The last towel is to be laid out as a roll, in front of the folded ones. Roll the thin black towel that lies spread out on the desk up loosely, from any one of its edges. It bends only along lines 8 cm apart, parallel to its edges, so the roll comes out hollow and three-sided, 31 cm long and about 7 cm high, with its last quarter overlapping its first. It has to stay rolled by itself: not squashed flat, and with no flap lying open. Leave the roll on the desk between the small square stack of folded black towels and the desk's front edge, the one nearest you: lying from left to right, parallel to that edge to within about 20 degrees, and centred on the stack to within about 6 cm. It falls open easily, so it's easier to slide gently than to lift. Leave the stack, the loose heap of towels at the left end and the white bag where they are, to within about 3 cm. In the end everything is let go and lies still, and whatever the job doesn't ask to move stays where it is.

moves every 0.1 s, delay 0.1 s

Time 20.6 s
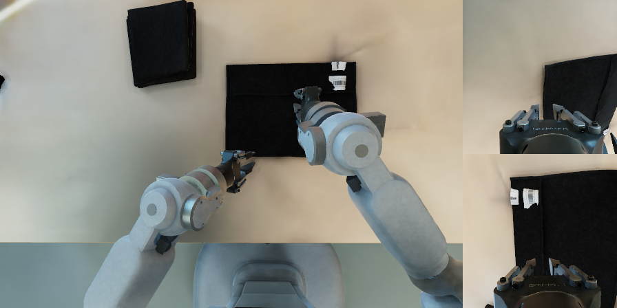C582 R519706308483589543500544410024e583668207 L495714275541585534500463593025e415667172

R501507504496500499500e503495513 L500498499
R500506504496500500500e504494514 L500498499
R503507504496501500500 L500498498
R503506503
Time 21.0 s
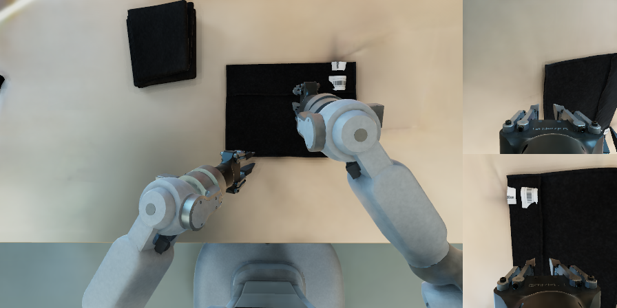C582 R519708309483591538500539408024e583667210 L495713274541585534500463593025e414666173

R501503501
hold
Re503498503
Re503498503
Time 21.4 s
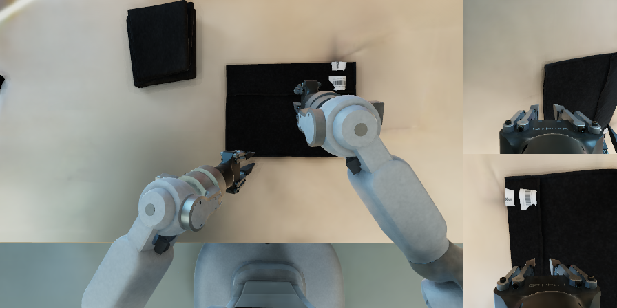C582 R519709309482591537499538407024e583667211 L495713274541585534501463593025e414666173

hold
hold
hold
R499504507 L502503503
R498507513 L505504506
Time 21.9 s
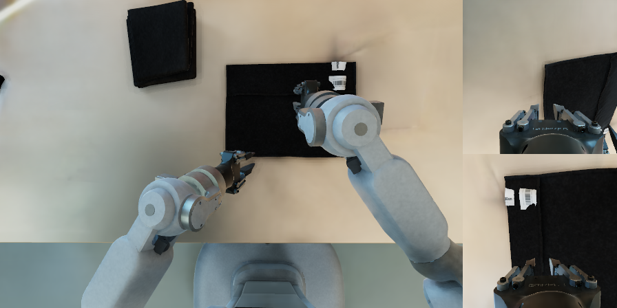C582 R519710311483591538499538407024e583666212 L495714274541585533501463593025e415666173

R497506509 L504503506
R497507505 L503504505
R498509504e503497504 L502505504
R498509503e505497505 L502505503
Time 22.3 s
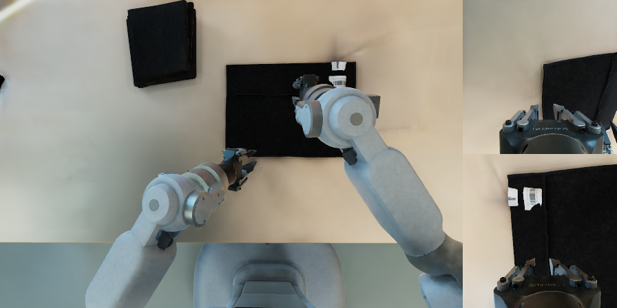C582 R518713314482591537499538407024e582666214 L496716276541585533500463593025e416667174

R501508503 L502504503
R500507502 L502504503
R499507502 L502503503
R498506500500499500487 L501504503501500501487
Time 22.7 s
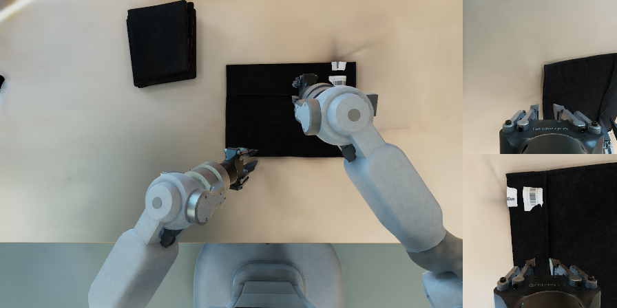C582 R519716315483591538498538407024e583665214 L497717276541585533500464593025e416667174

R498506499500499500487 L501505503501500500487
R498504498500499500479 L502504501500500500478
R498502498499499500485 L501502500500500500485
R498501499500499500491 L501501500500500500492
